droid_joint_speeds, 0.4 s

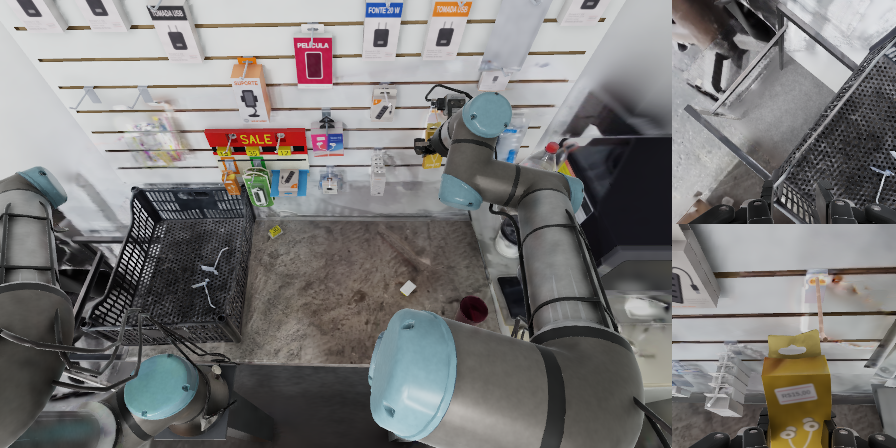R joints 73 -105 121 -137 -79 -194, 524 -274 503, 54 3 -84, 1 -100 -3, 40. L joints 127 -98 115 -112 -90 -183, 271 678 421, 7 6 -100, 64 -77 0, 37. Camera -128 -32 1162, 55 0 -83, 0 -100 0

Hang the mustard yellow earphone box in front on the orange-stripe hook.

[0.73, 0.02, 0.14, -0.29, -0.42, 0.33, 0.55, 0.00, 0.00, 0.00, 0.00, 0.00, 0.00, 0.59]
